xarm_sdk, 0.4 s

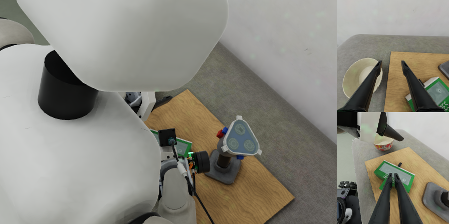R 205 74 67, 42 78 -46, 88 -48 0, 0. L 277 187 89, 87 9 -49, 7 -100 -5, 46. Camera -46 -261 819, 34 44 -83, 79 -61 0
right.set_servo_cartesian([204.5, 73.9, 67.1, -179.9, -62.3, 61.4])
right.set_gripper_position(0)
left.set_servo_cartesian([277.4, 186.8, 88.7, -174.1, -60.3, -1.0])
left.set_gripper_position(850)

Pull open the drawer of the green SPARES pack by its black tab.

right.set_servo_cartesian([204.5, 74.0, 67.3, -180.0, -62.3, 61.4])
left.set_servo_cartesian([286.2, 172.4, 111.3, -182.1, -53.3, 10.5])
